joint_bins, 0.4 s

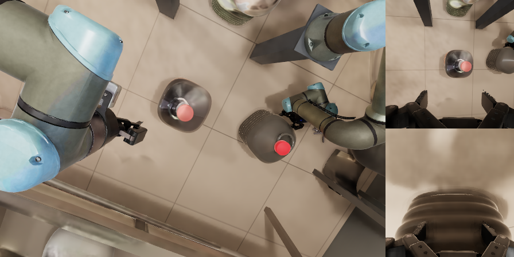R joints -44 25 80 -206 -122 69, -305 -605 111, -50 24 -83, -43 -90 0, 88. L joints 267 -95 101 -96 -84 -3, -461 170 988, 0 -12 -99, 0 -99 12, 87. Camera -314 85 1531, -18 -14 -97, 43 -90 5

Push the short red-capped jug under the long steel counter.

125 126 129 127 129 125 255 128 128 128 128 128 128 253
